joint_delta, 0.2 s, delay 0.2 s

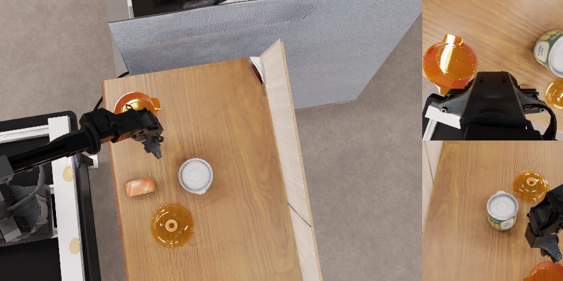R joints 23 2 30 -2 54 -6, 258 111 64, 2 0 -100, 49 -87 0, 20. Camera 364 -52 915, 2 17 -99, 99 -12 0

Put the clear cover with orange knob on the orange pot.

R361481515505504375519
